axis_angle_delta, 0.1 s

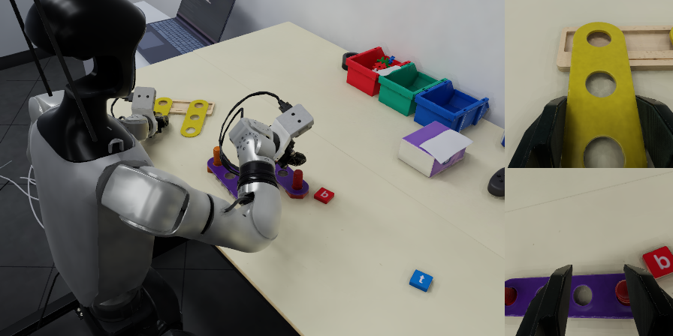R 391 -16 90, 78 7 -62, -10 -97 -23, 40. L 284 388 8, 63 64 -43, 71 -71 -1, 51. Camera -188 -595 708, 49 61 -63, 78 -63 0

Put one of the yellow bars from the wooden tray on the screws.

right position: -0.3 -2.1 2.0; rotation: 0.74 -0.51 0.43 8.4; gripper: 3.9
left position: 0.2 -0.2 0.4; rotation: -0.65 0.46 -0.61 0.7; gripper: 1.0
